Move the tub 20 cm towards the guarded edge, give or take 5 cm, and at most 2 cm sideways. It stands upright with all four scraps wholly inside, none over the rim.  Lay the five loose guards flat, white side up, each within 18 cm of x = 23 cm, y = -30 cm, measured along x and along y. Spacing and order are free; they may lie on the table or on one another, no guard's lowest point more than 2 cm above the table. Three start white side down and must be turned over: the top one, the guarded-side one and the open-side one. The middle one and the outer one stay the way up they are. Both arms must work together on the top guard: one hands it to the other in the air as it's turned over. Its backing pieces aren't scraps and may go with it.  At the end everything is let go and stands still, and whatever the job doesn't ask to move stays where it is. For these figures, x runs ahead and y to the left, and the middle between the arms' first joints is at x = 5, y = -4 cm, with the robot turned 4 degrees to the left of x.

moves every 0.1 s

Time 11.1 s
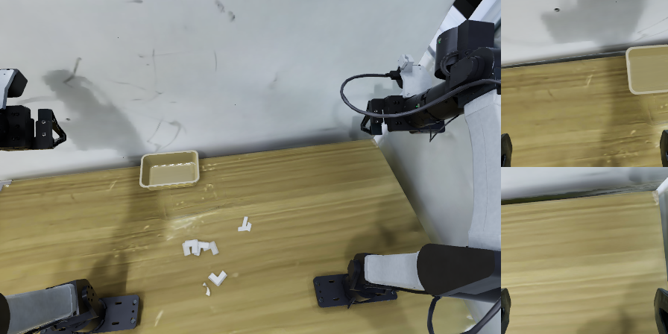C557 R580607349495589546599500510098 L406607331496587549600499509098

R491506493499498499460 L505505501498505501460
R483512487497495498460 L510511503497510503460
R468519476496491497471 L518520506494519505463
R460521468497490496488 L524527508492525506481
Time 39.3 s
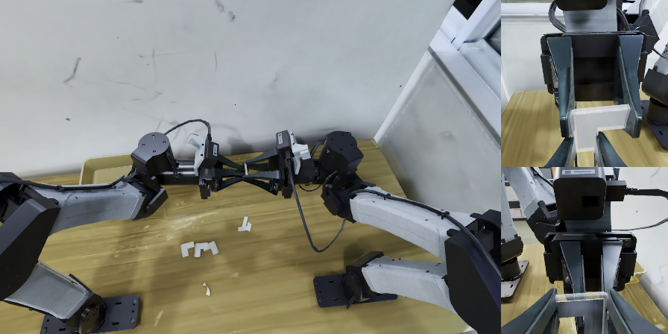C557 R505621326400502499499502600033 L507628328600501504504497400015

hold
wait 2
L500500500500500500514
L500500500500501500513
L500500500500500500508
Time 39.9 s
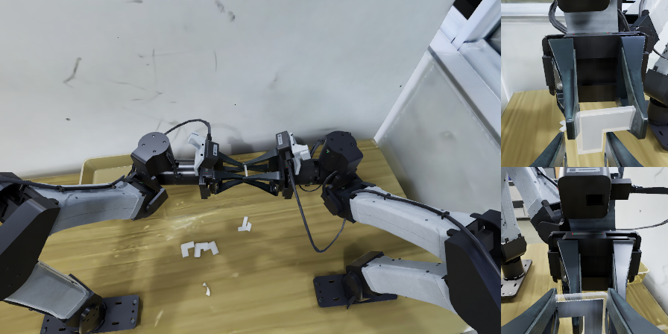C557 R505621325400502497497502600034 L507628328600501504504498400027

R500499502
R500499502
R500499502
R500499502
R500499502
R511499503 L489501499501501502500
R522499503500501499500 L478501499501502503500
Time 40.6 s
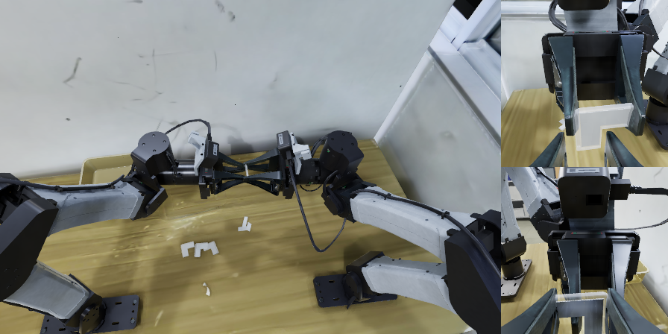C557 R506622326400502498498503600034 L506628328600503504504497400027

R534505503499502489500 L469504492507507510500
R539510500500501480500 L464510483512513517500
R537509505512499476500 L471511469523520519500
R533509515525495476500 L480504463535525516500
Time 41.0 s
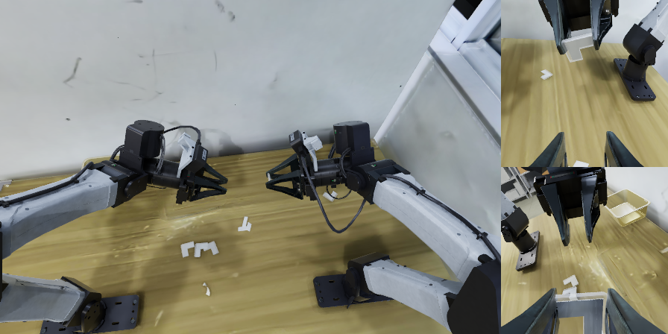C557 R519629326405530498508531595034 L495636321595529492496486401027

R530523524527494472500 L487509461540528516500
R531536528523495468500 L490516464541529517500
R533541528518496465500 L491522466539528519500
R535544527513498463500 L491526465536528521500
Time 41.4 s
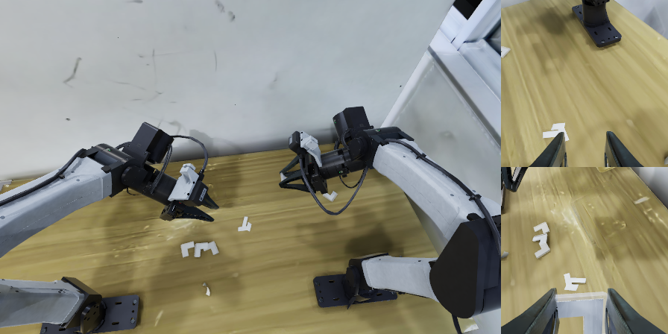C557 R529640332420559500512517598034 L489641307581554478469507405027

R537546526508500461500 L489529466532526524500
R539546525504501460500 L487530466528524526500
R540546524501502459500 L485532467525522528500
R541546523500503459500 L483533467523520529500
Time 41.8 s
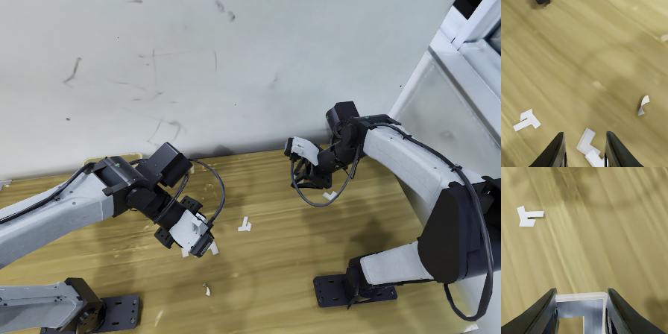C557 R540654340449586502520509598034 L486649293557579477441520422027

R539546521499503459500 L481536466521518530500
R539546520498504459500 L478538465520517532500
R533544516498504463500 L478544467519515533500
R527542514499504467500 L480546471519514533500
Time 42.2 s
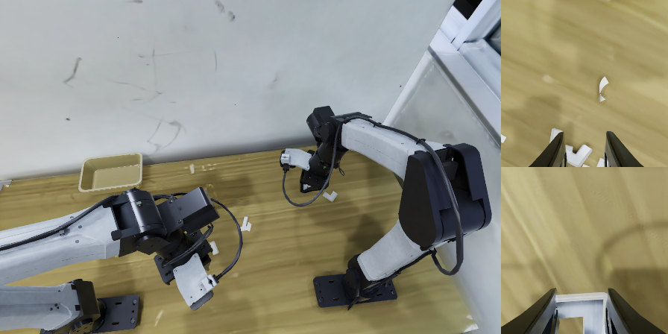C557 R550670344486599497524506597034 L483658280528595486419515444027

R517536510501503478500 L485550483517510531500
R510532507502502487500 L489552493515507529500
R507525501501501493500 L493548501511503520500
R506523492497500496500 L499542503507500511500
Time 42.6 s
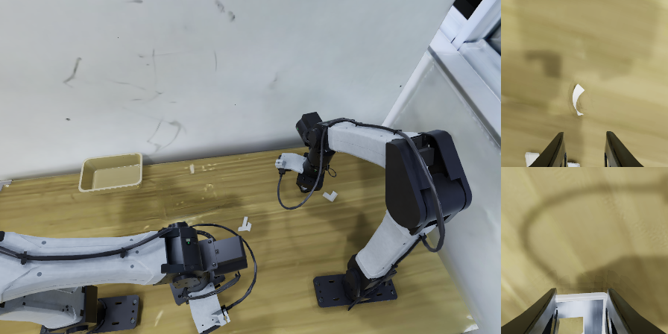C557 R552678348499600501527499596034 L483671277504600499411503454027

R504517489496499497500 L497531502503499507500
R502512491497499498500 L492526498500499507500
R502509491 L491519496499500506500
R501509491 L490515495499500505500
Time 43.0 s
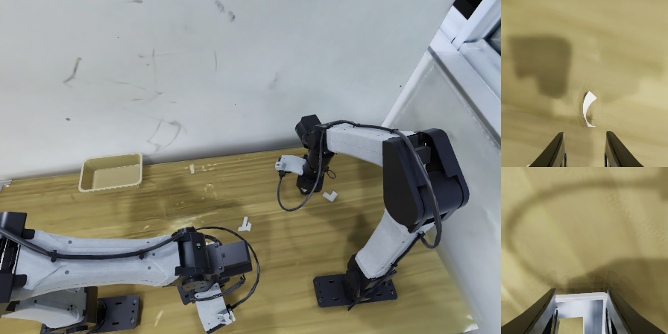C557 R553679348500600501527499596034 L485676279503600502411503454027

R501509491497499499500 L490512495499500505500
R501509491497499499500 L490512495499500505500
R501507493 L491511495498500505500
R500504496 L491511494498500505500
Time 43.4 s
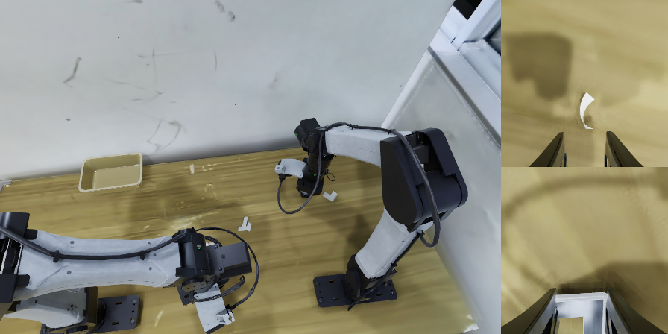C557 R553681346501600499527501596034 L484677278501600502411502454027

R500502498 L492509495498500504500
L495506496
L498503498
hold
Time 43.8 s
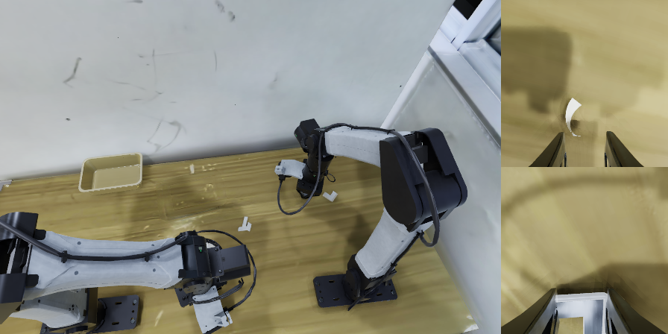C557 R553682346501600498527501596034 L482678278498600501411499454027

hold
hold
hold
R500500500500500500522 L502503499
R500500500500500500522 L504507500
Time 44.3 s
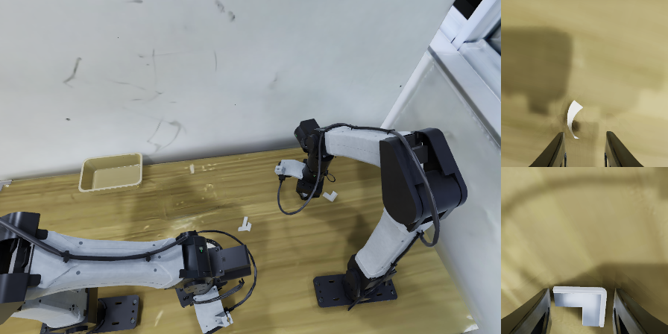C557 R553682346501600498527501596049 L483679278499600500411499454027

R500500500500500500512 L504509500
L503509500
L502507500
L502506501
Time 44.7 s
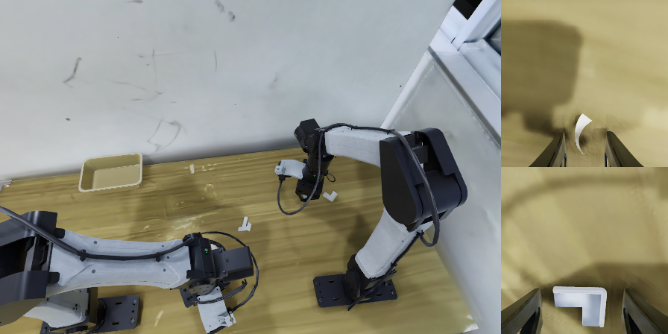C557 R553682346501600498527501596055 L484682278499600500411499454027

L502506501
L500506500
L497506499
L496505499
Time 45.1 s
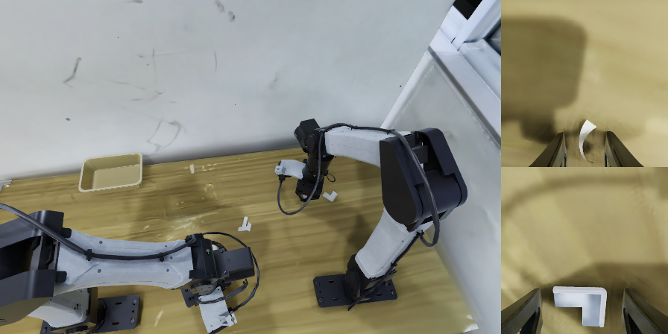C557 R553682346501600498527501596055 L485683278499600500411499454027

L496505499
L497505499
L496505499
L496505499
L497505499
L497505499
L496505499
L496505499500500502495
L497505499500500502495
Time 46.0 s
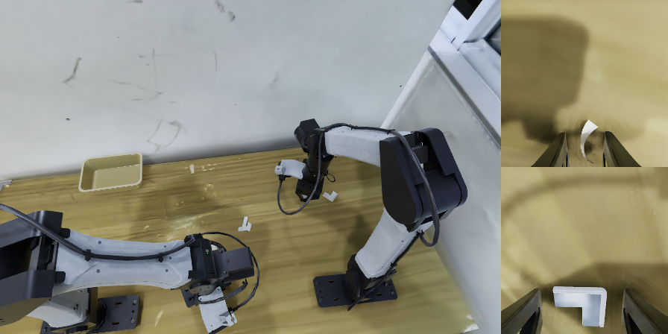C557 R553682346501600498527501596055 L485683278500600501412500453024

L496505499500500502494
L495504499500500502494
L495504499500500502494
L495505499500500502494
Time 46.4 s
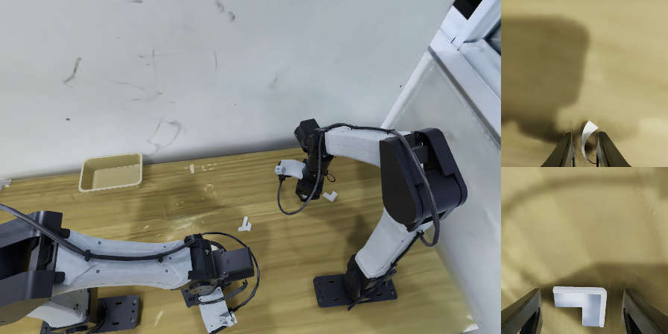C557 R553682346501600498527501596055 L485683278500600501411500453017

L496505499500500502494
L495505499500500502495
L496505500500500502495
L496505500500500502495
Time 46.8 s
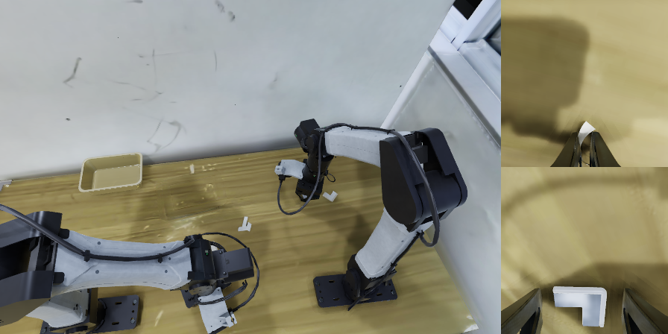C557 R553682346501600498527501596055 L485683278500600501411500454009

L496504500500500502495
L496504500500500502495
L496504500500500502495
L496505500
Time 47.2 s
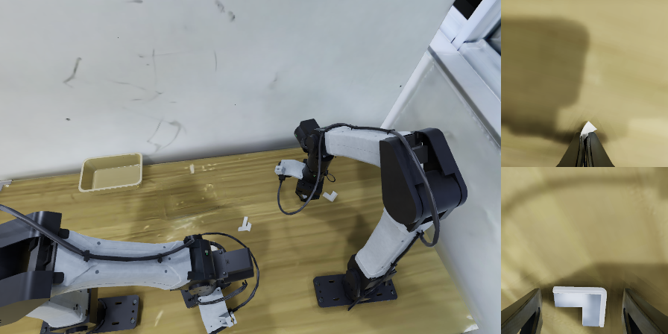C557 R553682346501600498527501596055 L485683278500600501411500454005

L496505500
L496504500
L496504500500500502507
L496505500
L496505500
L496504500
L496504500
L496505500
L496504500
L496504500
R500488500 L499492500
R500477500 L502480501
R489461497502505500500 L497466513501495500500
R477447500506509501500 L497454526504490496500
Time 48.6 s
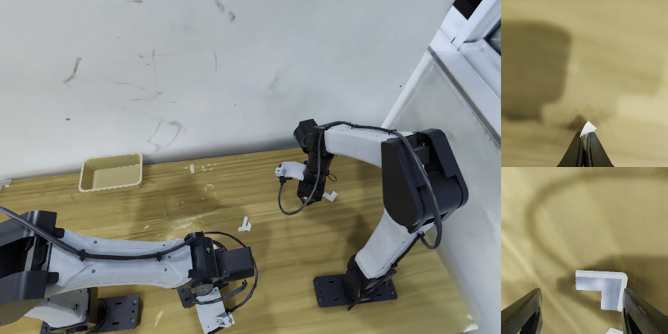C557 R553677341504600492527506596055 L481679278494600499412494452004

R457455491508520502500 L480457543506481493500
R444470482508530502500 L466465557509475491500
R438484470505538502495 L452475563510472493500
R438488466504544502495 L440482561510472498500
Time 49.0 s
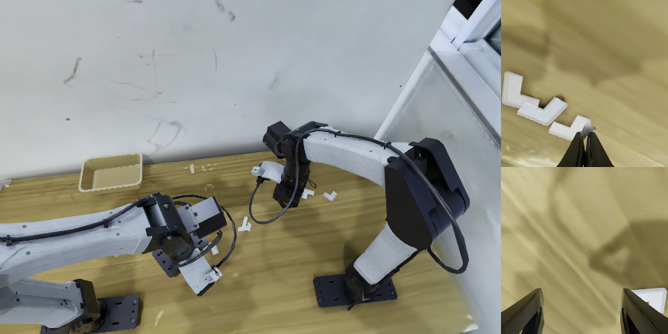C557 R535671333504600497544501590052 L470669295502600504431505428005

R438488466504547502492 L439484559509474499500
R437488467504548502492 L438483558509475499500
R435489468503549502492 L437485556509476499500
R436492467502549502492 L436486555509476500500
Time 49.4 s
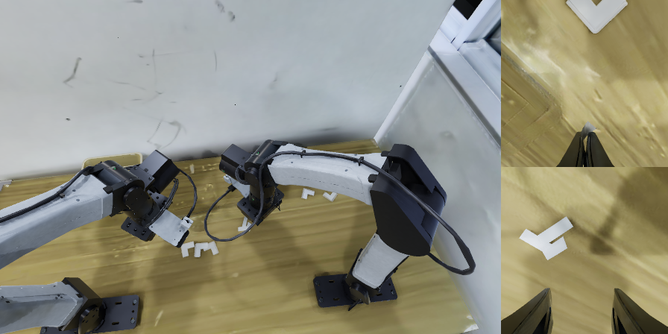C557 R514670319504600499574498568040 L450666313501599511460511409005

R436493466501549502492 L434488553509476500500
R435492465501548502492 L434488554510476499500
R435492464501548502492 L433489554510476499500
R434493464501547503495 L433489553509476499500
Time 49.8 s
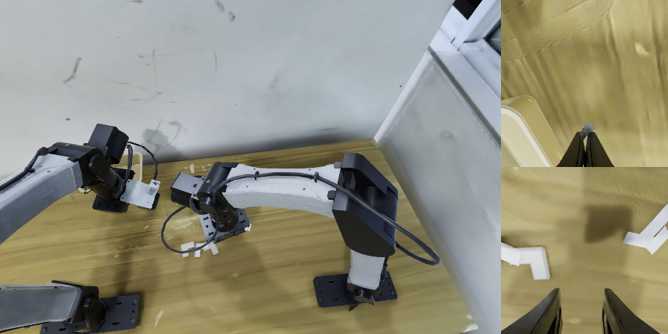C557 R493670306505600499594496534029 L428665329498598519492519402005

R441499468501539503500 L433490552508477498500
R448505473501531503500 L434492553508478498500
R468514484500521501500 L449508545506486499500
R483519494500514501500 L464524537504494500500
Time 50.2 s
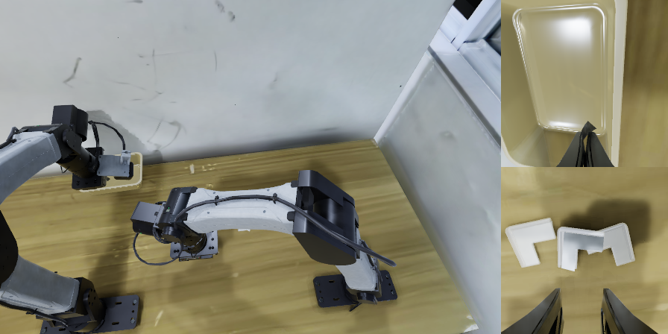C557 R479675297505600499599495510028 L409668345494597524515525404005

R492515501500509501500 L481530524
R495511502500506502500 L489527516
R501507501500504500500 L493517510
R503505501499503499500 L494513504
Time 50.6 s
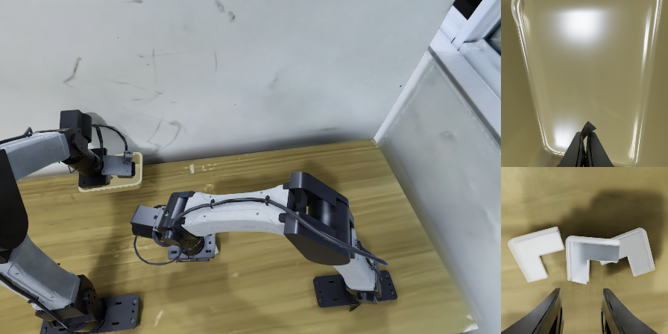C557 R478678297503600499600497505028 L407677351494596526515526405005

R502503501 L494508500
R501502501 L494504499
R501502501 L494501499
R501502501 L494500499
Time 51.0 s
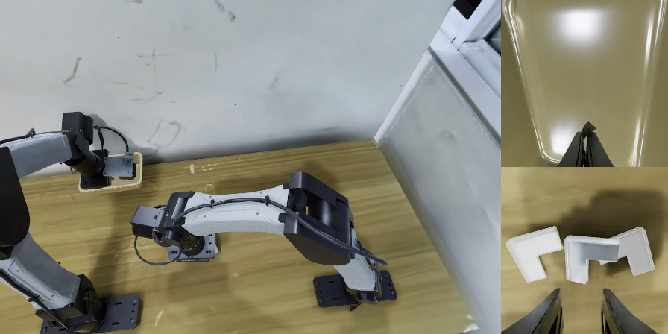C557 R478678297503600499600497505028 L407679351495597525515526405005

R501502502 L494500499
R501501502 L494500499
L496500499
L498500500
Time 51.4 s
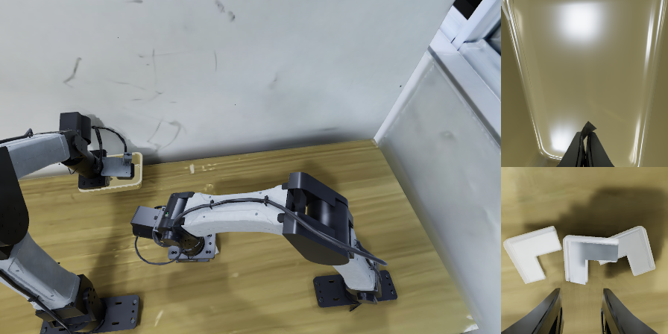C557 R478678297503600498600497504028 L406679351494597525515526405005

hold
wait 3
R501498503501502500500
R503497506501503500500
R502499506501503500500
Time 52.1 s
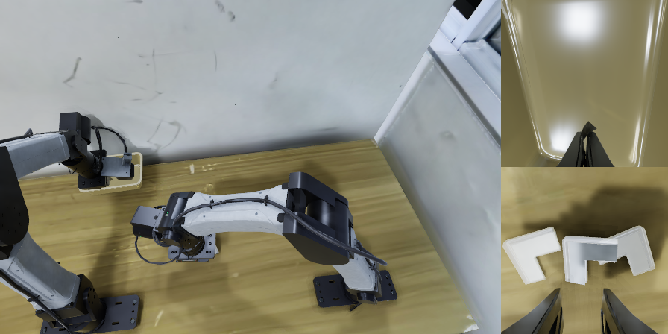C557 R478678297504600498600497502028 L405679351494597525515526405005

R501501505
R500500504
R500500503
R500500503
R500500503
R500500503
R500500503
R500500502
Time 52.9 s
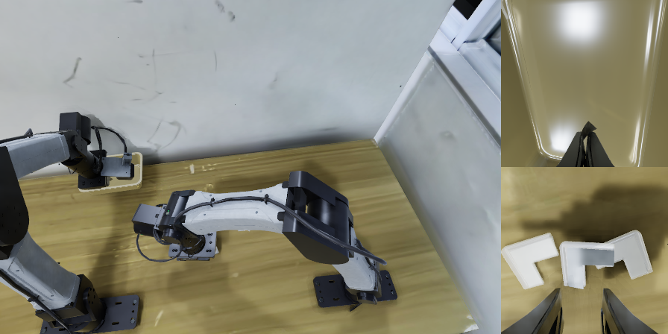C557 R478678298504600498600496501028 L405679351494597525515526405005

hold
hold
hold
hold
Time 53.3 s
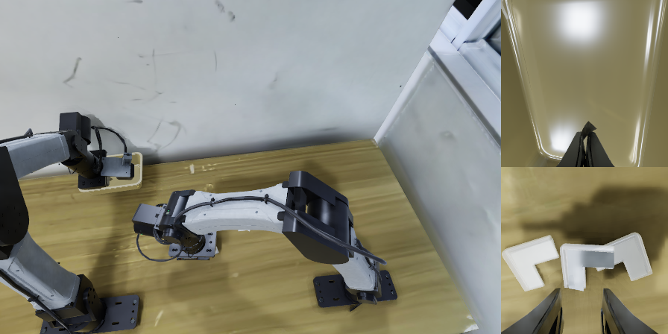C557 R478679298504600499600496501028 L405679351494597525515526405005

hold
R499503501 L500500500500500500516
R498506501 L500500500500500500516
R498508501 L500500500500500500509
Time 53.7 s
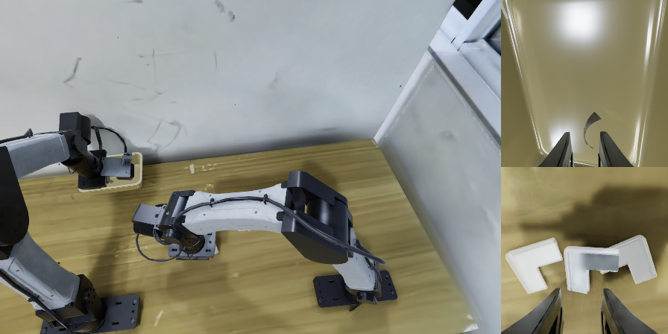C557 R477679298503600499600497501028 L405679351494597525515526405020

R499510501
R500507501
R499506501
R499506501
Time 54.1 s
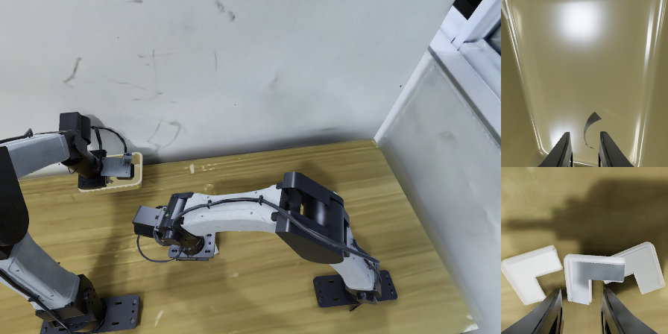C557 R477682298503600499600497501028 L405679351494597525515526405020

R500506500
R502506500
R503505500
R503505500
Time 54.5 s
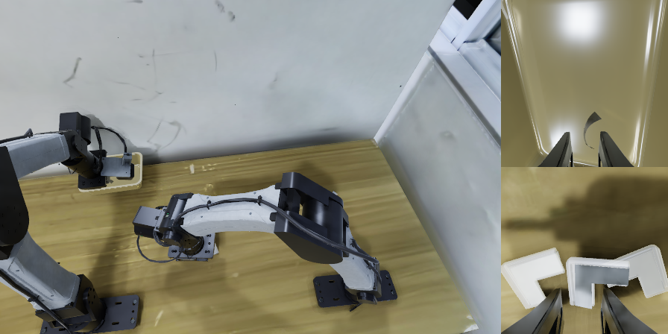C557 R477682298503600499600497501028 L405679351494597525515526405020

R503505500
R503505500
R503505500
R503505500
R503505500
R503505500
R503505500499500499495
R503505500499500499495
R504505500499500498494
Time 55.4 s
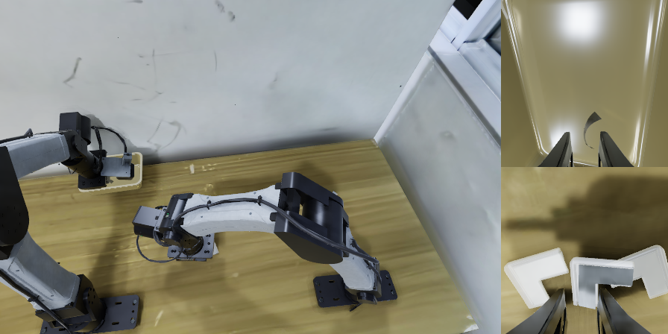C557 R476682298502600499600498501022 L405679351494597525515526405020

R505505500499500498494
R505504500499500498494
R506504500499500497494
R506504500499500497494
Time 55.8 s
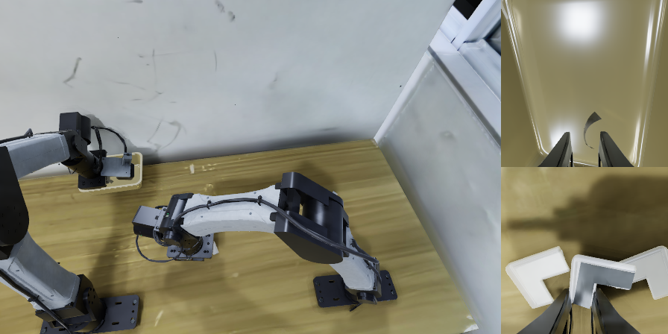C557 R476682298501600499600499501016 L405679351494597525515526405020

R505504500500500498494
R505504500500500498495
R506504500499500497495
R507504500499500497507
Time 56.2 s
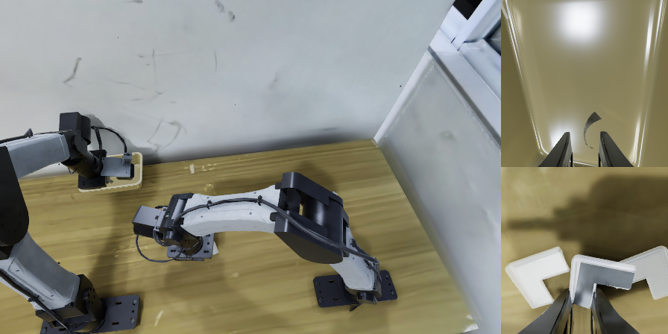C557 R476682298501600499600499501016 L405679351494597525515526405020

R506504500
R505504500
R506504499
R506504500
R505504500
R506504500
R505504500
R502493500 L500488500
R499481501 L500475500
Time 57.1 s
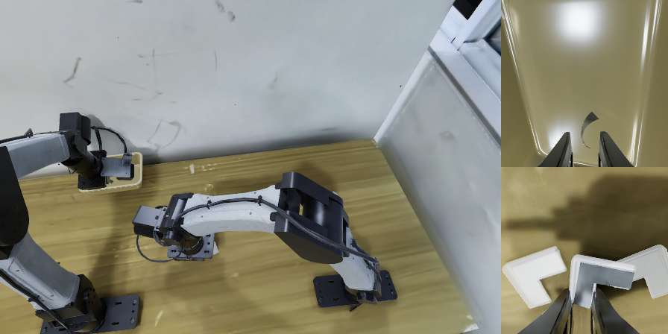C557 R477682298504600499600496500016 L406679349495597522515523404020

R509468507 L504454500
R512457513501499504500 L508434502504499500500
R534461519501499506500 L528443489504498500532
R553465521502498507500 L546462476503496500532
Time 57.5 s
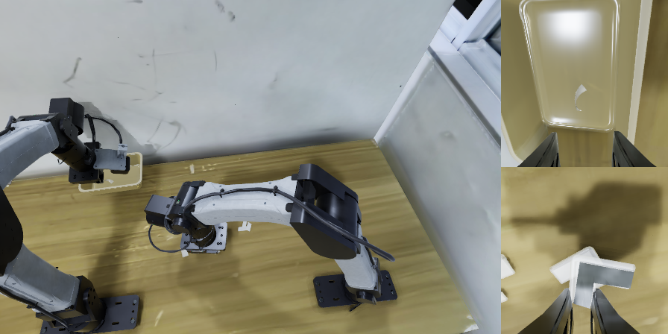C557 R488677302509600497600491497015 L410665346496598520516520403044

R566475521501497506500 L561485459498495499515
R567482521501496505500 L562498448494492499500
R568485521501495505500 L559502447494490499500
R566486521502494505500 L558502448495489500500
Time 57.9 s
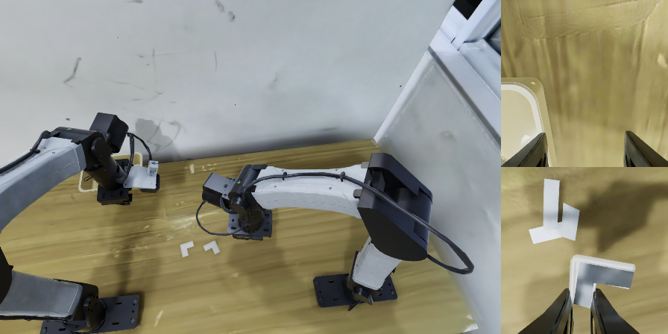C557 R515674309508600496599492494015 L433664329498599512515512402051

R566486522502493505500 L557505449495488500500
R566488522503492505500 L556508448494487500500
R567489523503491505500 L556510448494486499500
R567490523503490504500 L556510448494485499500
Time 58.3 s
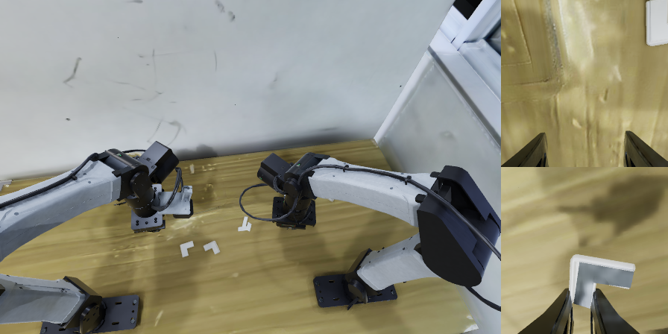C557 R540673316505600495599495490015 L453667313498600505518505402051

R568491523503489504500 L550514453495486499500
R569492522503488503500 L543520457495486499500
R561499518502487502500 L525528471496488500500
R551507515502486502500 L512531483497491500500
